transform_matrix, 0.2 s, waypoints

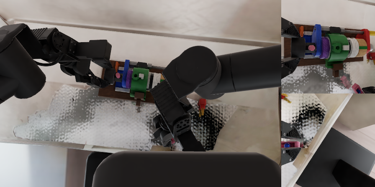R 176 -46 48, -23 -14 -96, -52 85 0, 19. L 346 155 67, -2 -47 -88, -100 4 0, 44. Camera 135 36 855, 21 2 -98, 9 -100 0
right matrix: -0.822 -0.520 -0.232 0.176 -0.500 0.854 -0.143 -0.046 0.273 -0.001 -0.962 0.048; gripper: 0.019
left matrix: -0.037 -0.999 -0.021 0.346 -0.884 0.042 -0.466 0.155 0.466 0.001 -0.885 0.067; gripper: 0.044

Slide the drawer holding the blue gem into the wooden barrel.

right matrix: -0.877 -0.417 -0.240 0.197 -0.401 0.909 -0.113 -0.037 0.265 -0.003 -0.964 0.076; gripper: 0.000
left matrix: -0.036 -0.999 -0.023 0.346 -0.885 0.043 -0.464 0.155 0.465 0.003 -0.885 0.067; gripper: 0.000
